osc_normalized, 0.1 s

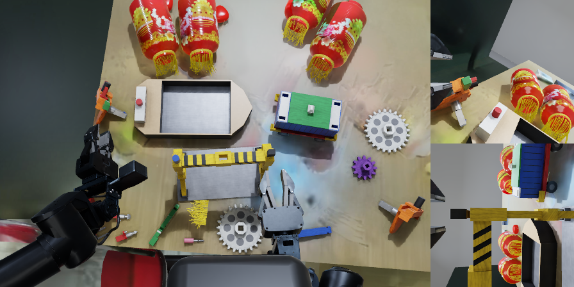R 303 -108 250, 97 7 -23, -7 100 0, 29. L 424 297 164, 94 10 -32, -24 -50 -83, 29. Camera 155 20 1162, 24 0 -97, 0 -100 0

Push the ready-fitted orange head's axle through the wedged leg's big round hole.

[0.000, 0.000, 0.000, 0.000, 0.000, 0.000, 0.42, 0.015, 0.017, -0.019, -0.044, 0.024, 0.031, 0.43]
